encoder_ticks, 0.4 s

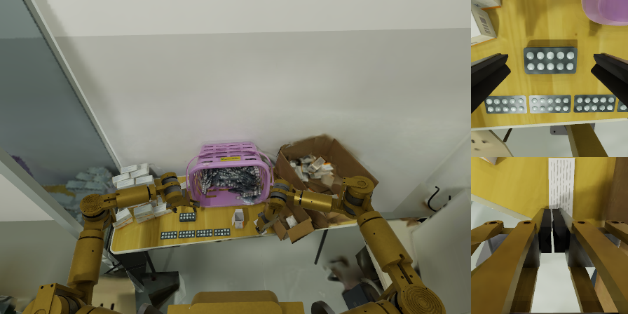R joints -9 80 -5 -63 78 74 43, 455 -129 20, 16 8 -98, 48 -88 0, 2. L joints -3 67 15 -77 -87 75 -72, 544 254 73, 16 0 -99, 3 -100 0, 89. Camera -84 -6 1234, 65 0 -76, -1 -100 -1
1949,2957,1990,1326,2932,2890,2534,2,2012,2807,2220,1173,1059,2902,1232,89

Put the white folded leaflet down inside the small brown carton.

1947,2995,1996,1352,2929,2899,2543,4,2012,2807,2220,1173,1059,2902,1232,91
